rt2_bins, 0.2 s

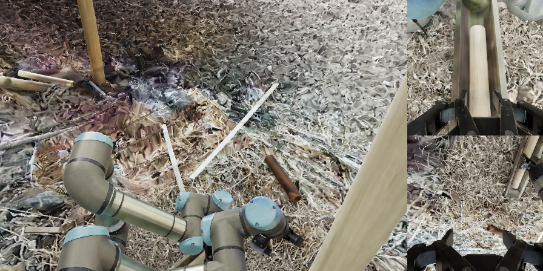R 373 -259 413, 50 -1 -86, 0 100 -1, 88. L 281 -9 54, -34 4 -94, 11 99 0, 50. Camera -211 -458 1352, 54 48 -69, 66 -75 0

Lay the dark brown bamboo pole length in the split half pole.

0 128 128 128 128 128 128 0 128 128 142 128 128 128 90
